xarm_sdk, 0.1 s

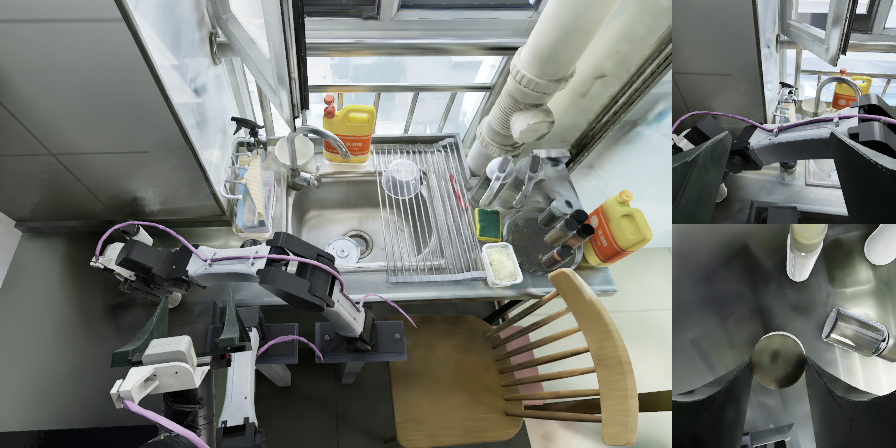R 113 360 105, 16 70 -70, 98 -22 1, 45. L -38 131 459, 98 11 18, 11 -99 0, 87. Camera -193 -47 962, 48 -3 -88, -3 -100 2
right.set_servo_cartesian([113.4, 360.3, 105.1, 179.6, -45.9, 77.7])
right.set_gripper_position(438)
left.set_servo_cartesian([-37.7, 131.0, 458.9, -0.5, -79.6, -173.3])
left.set_gripper_position(849)

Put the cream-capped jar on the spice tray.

right.set_servo_cartesian([112.0, 354.9, 168.2, 179.8, -49.6, 77.6])
right.set_gripper_position(0)
left.set_servo_cartesian([-37.4, 131.0, 458.6, -0.5, -79.6, -173.3])
left.set_gripper_position(850)
